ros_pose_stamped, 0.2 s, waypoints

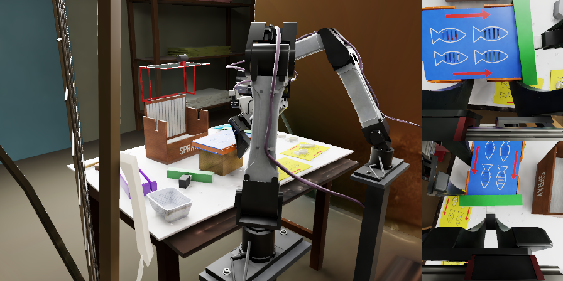R 369 -111 101, -16 75 -64, 98 19 -1, 22. L 287 -10 75, 67 1 -75, 3 -100 0, 86. Camera -345 777 427, 68 -67 -31, -71 -71 -1
right_pose: {position: {x: 0.3690, y: -0.1115, z: 0.1012}, orientation: {x: -0.578, y: -0.699, z: -0.263, w: 0.329}}
right_gripper: {position: 0.0220}
left_pose: {position: {x: 0.2867, y: -0.0103, z: 0.0747}, orientation: {x: -0.934, y: -0.012, z: -0.356, w: 0.003}}
left_gripper: {position: 0.0863}

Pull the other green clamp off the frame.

right_pose: {position: {x: 0.3743, y: -0.1142, z: 0.1000}, orientation: {x: -0.542, y: -0.719, z: -0.266, w: 0.344}}
right_gripper: {position: 0.0078}
left_pose: {position: {x: 0.2836, y: -0.0109, z: 0.0731}, orientation: {x: -0.937, y: -0.008, z: -0.350, w: 0.004}}
left_gripper: {position: 0.0866}
